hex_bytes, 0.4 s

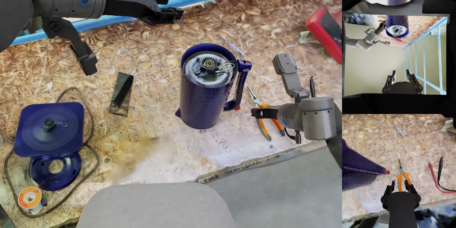R 268 747 470, -12 81 57, 98 1 19, 37. L 8 388 451, 77 45 45, -53 6 85, 39. Camera 803, 2 85 52, 100 -3 0

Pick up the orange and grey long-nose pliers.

7F88098127F97BA7AB82C7C97F28297ED8398A479C
